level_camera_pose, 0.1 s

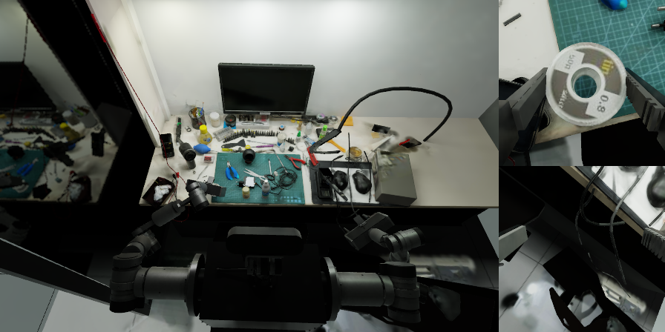R 432 1069 446, 1 82 57, 82 -34 47, 92. L -183 1136 655, 13 87 48, 97 -1 -26, 54. Camera 1200, -1 82 57, 100 1 0
R608767361501582557582466547092 L454784414513587548597499474054

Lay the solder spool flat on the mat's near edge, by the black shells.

R608767362501582557582466547092 L463788412518586548594500466013
